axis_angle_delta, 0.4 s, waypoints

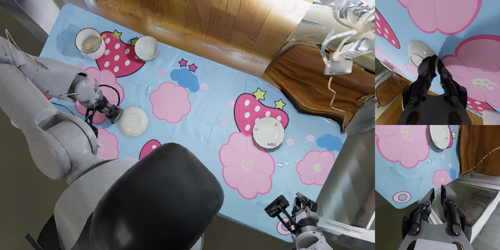R 391 -281 174, 50 45 -74, 82 5 57, 15. L 132 348 15, 11 -43 -89, -22 87 -45, 0. Camera 149 -18 1470, 10 11 -99, 74 -67 0

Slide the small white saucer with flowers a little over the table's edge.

right position: 0.0 0.1 -0.1; gripper: 1.6
left position: 1.5 -4.9 0.2; rotation: -0.77 -0.63 0.01 0.8
